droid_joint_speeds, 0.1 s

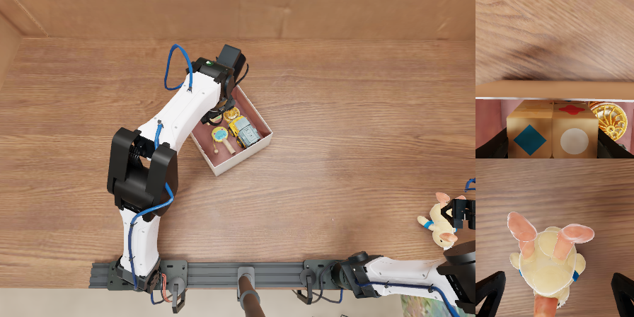R joints -68 99 72 -58 -9 -63, 146 -547 95, 17 -3 -99, -8 -100 1, 92. L joints -25 125 105 -61 -15 -56, 439 101 84, 24 18 -95, 54 -84 -2, 50. Camera 63 35 791, 31 -2 -95, 0 -100 2

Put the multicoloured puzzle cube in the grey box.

[0.02, 0.06, -0.06, 0.09, 0.00, 0.01, 0.01, -0.01, 0.06, -0.07, 0.11, 0.00, -0.01, 0.64]
